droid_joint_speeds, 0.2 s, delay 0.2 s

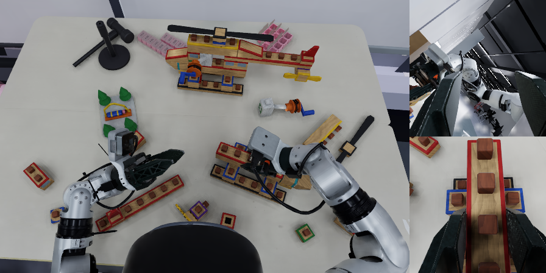R joints -39 -60 25 -17 37 51 45, 287 -101 85, 25 65 -72, 93 -38 -2, 31. L joints -17 31 6 -6 -90 58 -49, 238 54 219, 17 -86 47, -61 28 74, 49. Camera 63 -5 700, 42 1 -91, 1 -100 0

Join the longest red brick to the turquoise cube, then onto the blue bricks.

[0.02, 0.00, 0.01, 0.01, -0.01, -0.02, 0.00, 1.00, 0.00, 0.00, 0.00, 0.00, 0.00, 0.00, 0.00, 0.40]
